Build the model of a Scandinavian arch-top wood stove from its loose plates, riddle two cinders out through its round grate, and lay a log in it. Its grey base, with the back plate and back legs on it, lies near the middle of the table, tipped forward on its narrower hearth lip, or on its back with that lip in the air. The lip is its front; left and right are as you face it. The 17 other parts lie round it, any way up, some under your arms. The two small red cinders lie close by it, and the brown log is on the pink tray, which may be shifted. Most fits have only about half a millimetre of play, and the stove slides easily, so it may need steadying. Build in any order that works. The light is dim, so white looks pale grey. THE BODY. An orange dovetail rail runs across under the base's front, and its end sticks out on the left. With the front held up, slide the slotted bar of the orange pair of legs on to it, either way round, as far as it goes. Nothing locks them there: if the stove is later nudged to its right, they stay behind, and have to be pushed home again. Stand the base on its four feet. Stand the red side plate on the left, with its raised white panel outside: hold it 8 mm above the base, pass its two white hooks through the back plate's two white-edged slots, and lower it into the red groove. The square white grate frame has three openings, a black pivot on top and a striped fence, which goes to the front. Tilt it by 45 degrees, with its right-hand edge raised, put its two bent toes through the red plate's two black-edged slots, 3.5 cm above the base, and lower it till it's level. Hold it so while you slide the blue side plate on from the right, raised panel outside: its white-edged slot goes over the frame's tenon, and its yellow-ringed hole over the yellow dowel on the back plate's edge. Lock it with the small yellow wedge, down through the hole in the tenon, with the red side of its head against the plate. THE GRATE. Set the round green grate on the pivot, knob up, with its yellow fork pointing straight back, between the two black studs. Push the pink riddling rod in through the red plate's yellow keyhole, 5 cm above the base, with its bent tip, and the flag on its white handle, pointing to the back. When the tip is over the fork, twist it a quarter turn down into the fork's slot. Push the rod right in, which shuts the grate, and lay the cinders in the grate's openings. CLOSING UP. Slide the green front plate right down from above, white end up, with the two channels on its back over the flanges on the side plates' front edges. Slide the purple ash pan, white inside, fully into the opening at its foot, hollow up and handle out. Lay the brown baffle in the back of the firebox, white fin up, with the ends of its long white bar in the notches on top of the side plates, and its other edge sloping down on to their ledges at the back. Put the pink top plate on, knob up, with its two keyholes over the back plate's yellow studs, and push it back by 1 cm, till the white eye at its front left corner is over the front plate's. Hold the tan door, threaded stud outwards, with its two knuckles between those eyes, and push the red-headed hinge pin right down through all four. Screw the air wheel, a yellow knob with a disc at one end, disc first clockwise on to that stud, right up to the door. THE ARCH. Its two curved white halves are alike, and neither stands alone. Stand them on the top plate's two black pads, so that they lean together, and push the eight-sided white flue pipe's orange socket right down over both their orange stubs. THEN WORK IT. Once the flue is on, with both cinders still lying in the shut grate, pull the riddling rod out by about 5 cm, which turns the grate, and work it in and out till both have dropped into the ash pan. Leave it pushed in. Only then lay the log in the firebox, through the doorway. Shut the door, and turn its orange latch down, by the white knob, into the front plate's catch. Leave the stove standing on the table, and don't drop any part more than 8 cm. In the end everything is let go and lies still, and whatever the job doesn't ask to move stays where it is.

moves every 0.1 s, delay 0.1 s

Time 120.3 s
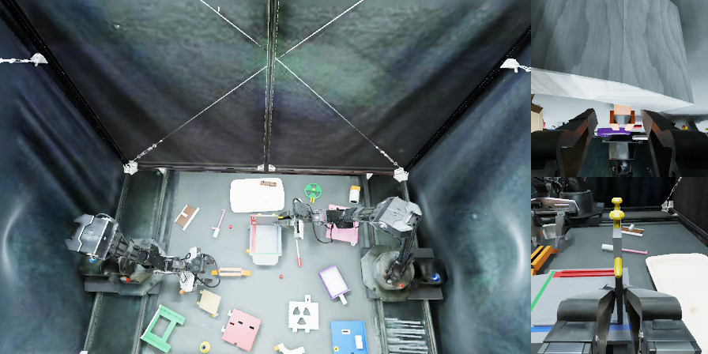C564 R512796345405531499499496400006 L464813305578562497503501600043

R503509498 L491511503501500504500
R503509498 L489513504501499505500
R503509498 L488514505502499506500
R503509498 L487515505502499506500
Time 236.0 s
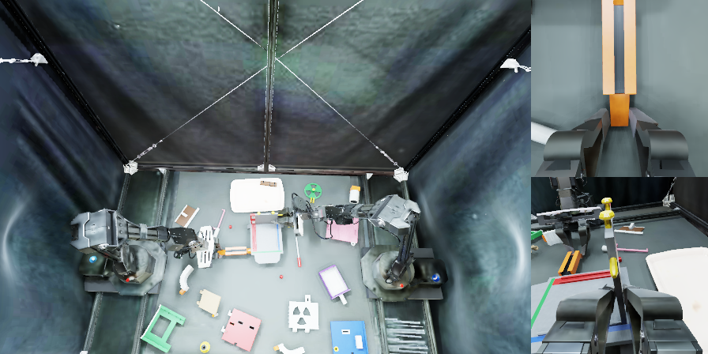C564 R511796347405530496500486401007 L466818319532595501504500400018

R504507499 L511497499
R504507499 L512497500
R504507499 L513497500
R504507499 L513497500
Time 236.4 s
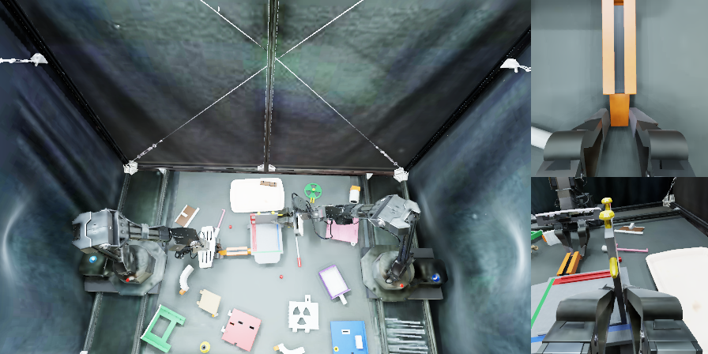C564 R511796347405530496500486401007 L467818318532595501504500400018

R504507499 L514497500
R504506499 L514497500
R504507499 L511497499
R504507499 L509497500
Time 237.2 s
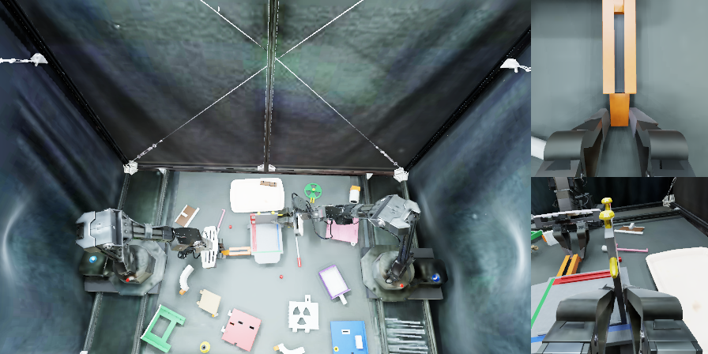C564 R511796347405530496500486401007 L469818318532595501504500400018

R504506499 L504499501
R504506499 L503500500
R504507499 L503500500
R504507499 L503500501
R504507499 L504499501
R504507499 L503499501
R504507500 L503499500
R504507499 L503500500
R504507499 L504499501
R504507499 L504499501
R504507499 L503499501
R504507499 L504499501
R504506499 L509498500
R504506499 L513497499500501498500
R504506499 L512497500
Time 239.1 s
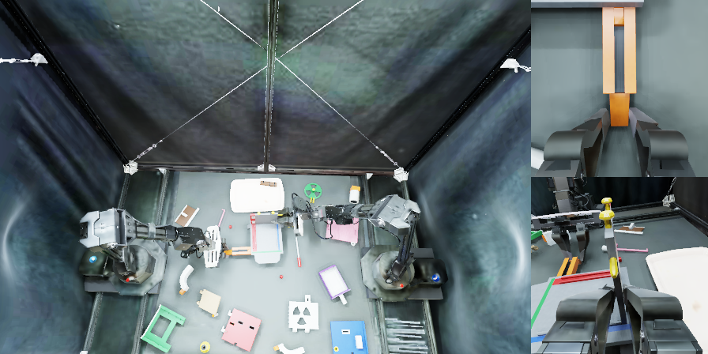C564 R511796347405530496500486401007 L473818319533595500503499400018

R504506499 L510498499
R504507499 L507498498
R504507499 L503499499500500500500
R504507499 L500501500
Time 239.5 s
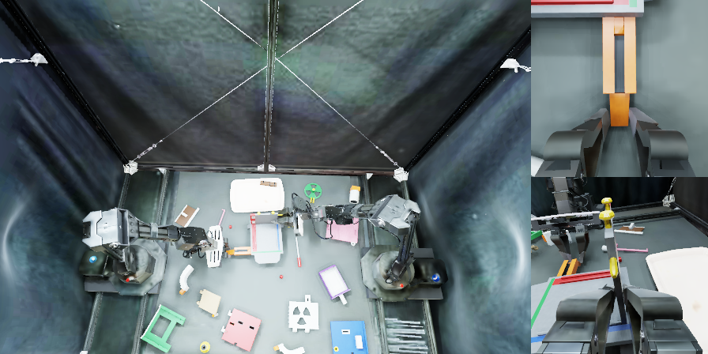C564 R511796347405530496500486401007 L474818319533594501503500400018

R504506499
R504507499
R504506499
R504507499
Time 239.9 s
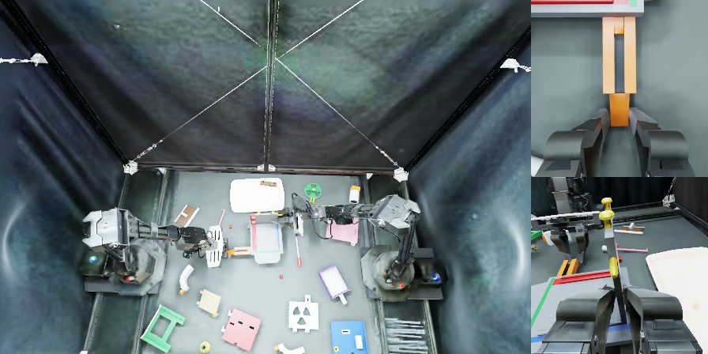C564 R511796347405530496500486401007 L474818319533594501503499400018

R504506499
R504506499
R504507499
R504507499
R504507499
R504506500
R504507499
R504506499
R504507499
R504507499
R504507499
R504506499
R504507499 L507498499
R504506499 L514497499
R504507499 L514496498
R504507499 L515496498
R504507499 L516497499500499498500
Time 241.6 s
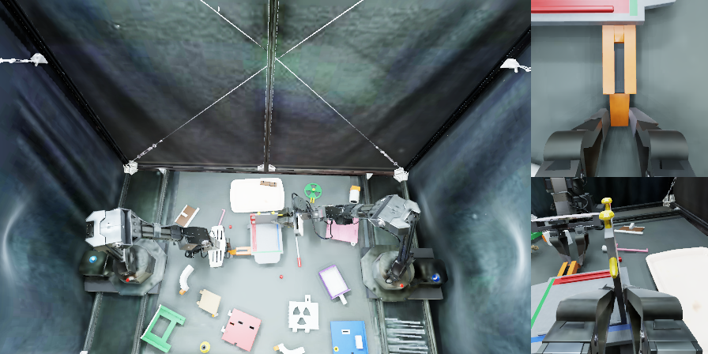C564 R511796347405530496500486401007 L476818319532595501503500400018

R504507500 L514497499
R504506500 L513497499
R504507499 L514497499
R504507499 L514497499
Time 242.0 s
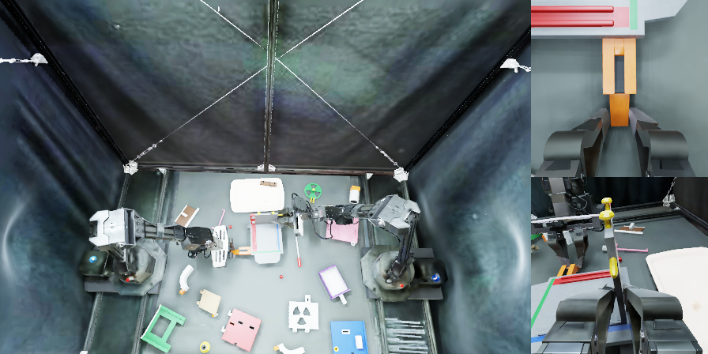C564 R511796347405530496500486401007 L479818319532595501504500400018

R504507499 L511497498
R504507499 L508497498
R504507499 L507496498
R504507499 L503499499
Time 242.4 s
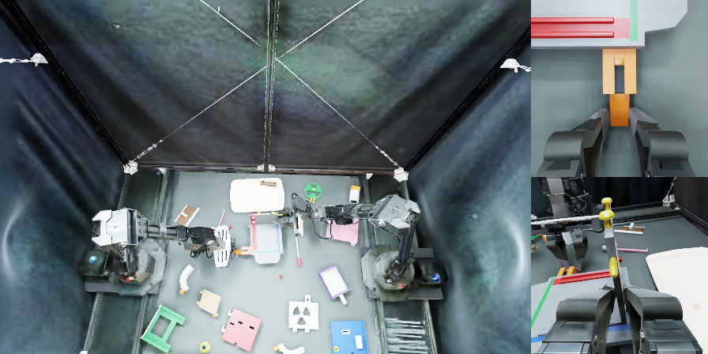C564 R511796347405530496500486401007 L481818319533595501504500400018

R504507499 L501500499
R504506499
R504506499
R504506499
R504507500
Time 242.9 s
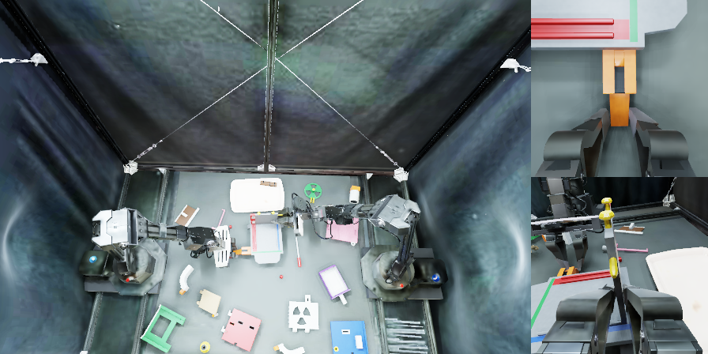C564 R511796347405530496500486401007 L481818319533594501504499400018

R504507499
R504507499
R504507499
R504507499
R504507499
R504507499
R504507499
R504507499
R504506499
R504507499
R504506499 L508498500
R504506500 L518496499
R504506500 L522497499
R504507499 L523498500
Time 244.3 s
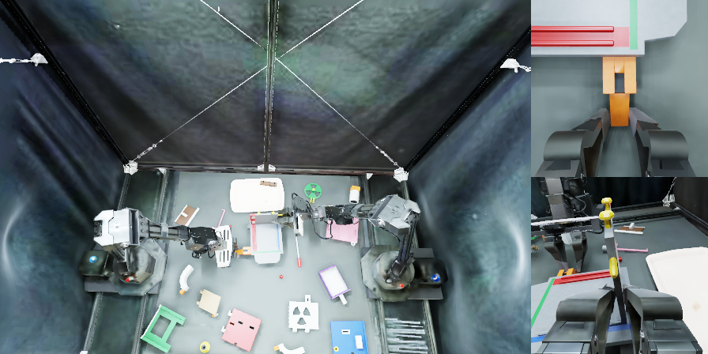C564 R511796347405531496500486401007 L483818319533594501504499400018

R504507499 L522498500
R504506499 L523497500
R504506499 L522498499500500498500
R504507500 L521498500
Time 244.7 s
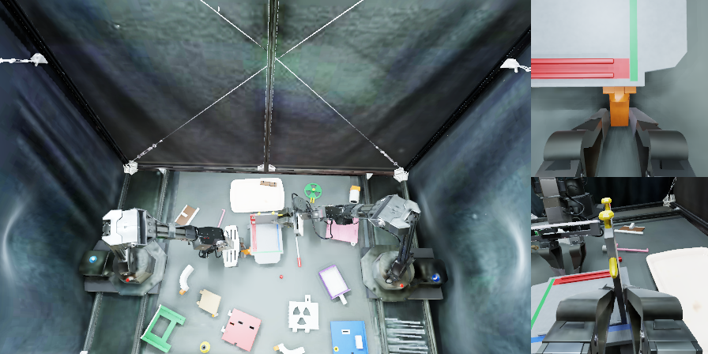C564 R511796347405531496500486401007 L489818320533594501504500400018

R503506500 L516497499
R504507500 L515497499
R504507499 L514497499
R504507500 L515497499
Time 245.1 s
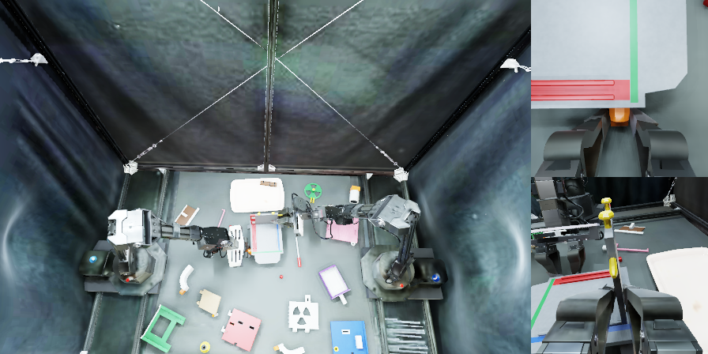C564 R511796347405531496500486401007 L494818320534594501504500400018

R504507500 L514497499
R504507500 L510497499
R504507500 L508498499
R503507499 L506499500
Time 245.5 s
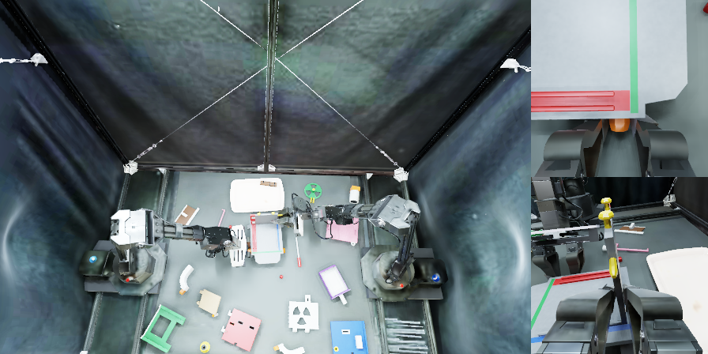C564 R511796347405531496500486401007 L495818320533594501504500400018

R504507500 L503501501500500500500
R504507499 L504501501
R504507500 L504501500
R504507500 L504500500
R504507500 L504500501
R504507499 L504500501
R504507500 L504501500
R504507500 L504501501
R504507500 L504501500
R503507499 L504501500
R503506499 L504500500
R504507500 L504501501
R504507500 L504500500
R504507500 L504500500
R504507499 L504500500
R504507499 L502499500
R504507500 L500497500
R504507500 L500497500
R504507499 L500498500
R504507499 L501499500
R504507499 L500501500
R504506499
R504507499
R504507499
R504507500
R504507500
R504506500
R504507500
R504507500
R504507500
R504507500
R504507500
R504507499
R504507500
R504507500 L500500500500500500518
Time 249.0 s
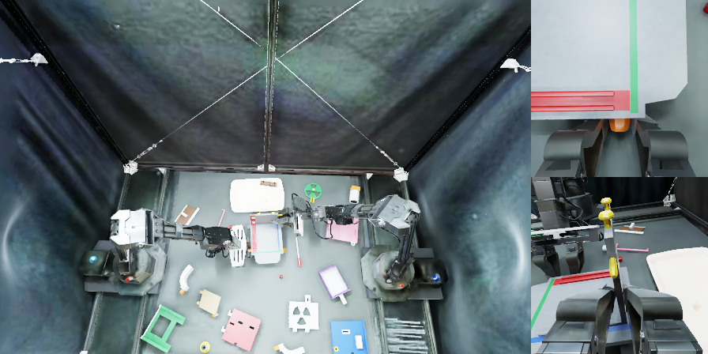C564 R511796347405531496500486401007 L495818320533594501504500400018

R504507500 L500500499500500500518
R504507499 L499500500500500500511
R504507499
R504507500 L500500502
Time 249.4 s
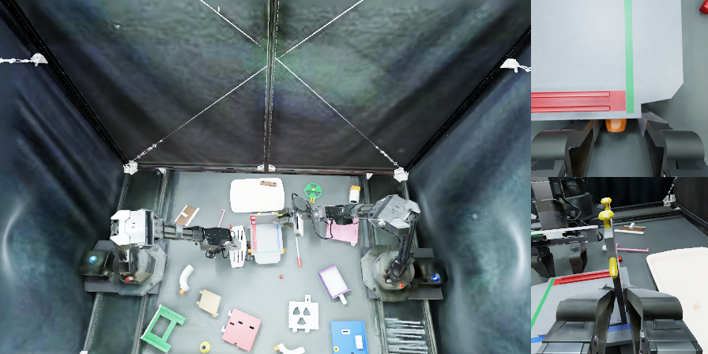C564 R511796347405531496500486401007 L495818319534594501503500400034

R504507499 L500500502
R504507500 L500500502
R504507500 L499500502
R504507499 L499500502
R504507500 L499500502
R504507499 L499500502
R504507500 L499500502
R504507499 L499500502
R504507499
R504507499
R504507500
R504507500
R504507500
R504507499
R504507500
R504507500 L498495501
R504507500 L496489501
R504507499 L494480501
R504507500 L493473502
R503506500 L491468503
R504507499 L489465503
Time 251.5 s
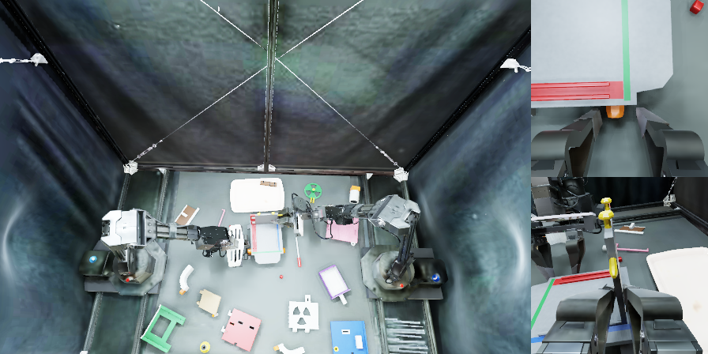C564 R511796347405531496500486401007 L492811319533594501502500400034

R504507500 L489472501495492496500
R504507500 L489480500491486492500
R504507500 L491487500488481489500
R504507499 L492489499487479488500
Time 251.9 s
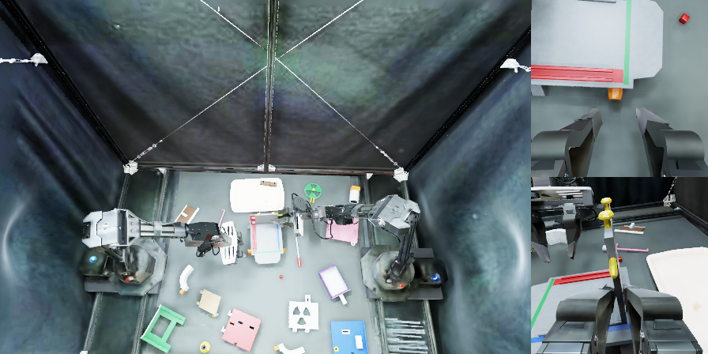C564 R511796347405531496500486401007 L489804319538592498512493401034

R504507499 L491491499488478488500
R504507500 L490491499488477488500
R504507499 L490492499488477488500
R504507499 L490491500488477488500
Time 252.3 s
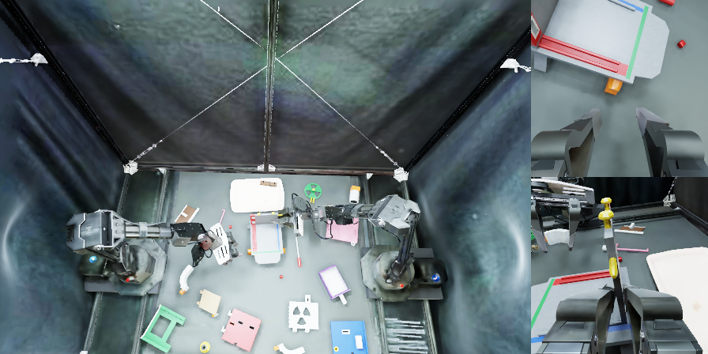C564 R511796347405531496500486401007 L485800318551586497534476409034

R504507499 L489492500489477489500
R503506500 L488492499490477489500
R504507500 L487492497490477489500
R504507499 L487491496489476489500
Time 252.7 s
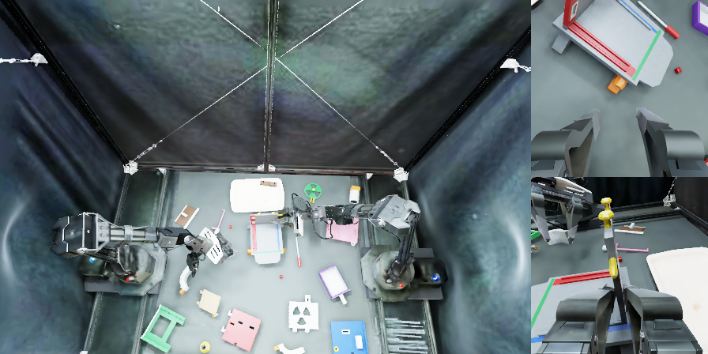C564 R511796347405531496500486401007 L481796319564576504554458428034

R504507499 L486492495489477490500
R504507500 L485492496490477490500
R503506500 L484492495490477490500
R504507500 L483492496489476491500
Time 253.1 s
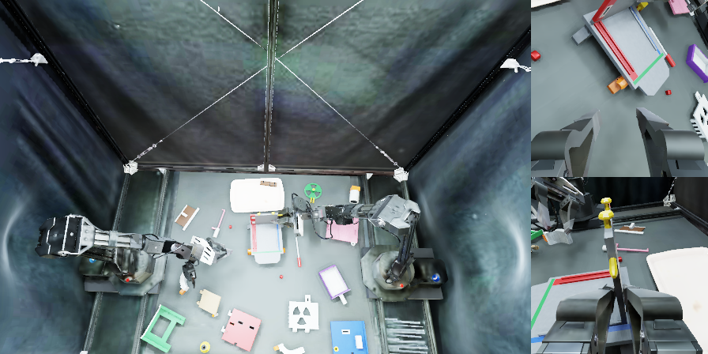C564 R511796347405531496500486401007 L476792319572568515565442451034

R504507499 L482493495488477493500
R503506499 L481493496488477494500
R504507499 L481494495487477495500
R504507500 L481494495486477496500
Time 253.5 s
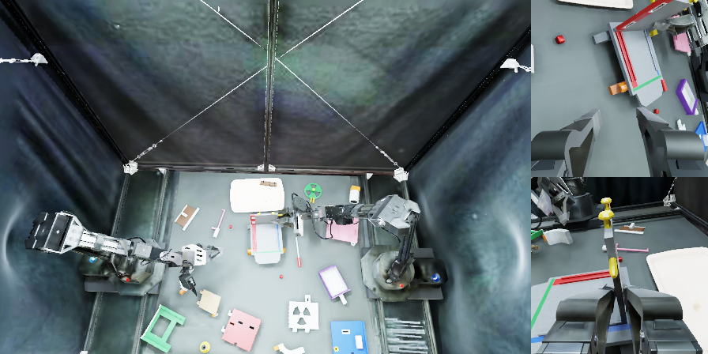C564 R511796347405531496500486401007 L469788319572564526569431478034

R504507500 L488497497490485498500
R504507500 L495500498495493500500
R504507499 L499502499498497501500
R504507500 L500502499
